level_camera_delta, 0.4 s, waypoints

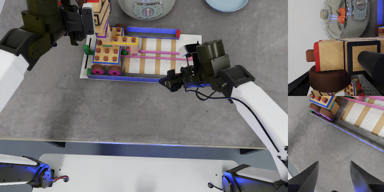R 64 637 292, -67 70 24, 72 54 44, 42. L -172 499 458, 27 48 84, -5 87 -48, 64. Camera 795, -1 94 35, 100 1 0

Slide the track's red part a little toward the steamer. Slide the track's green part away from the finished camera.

R544523541502520479501 L488476462500502497500
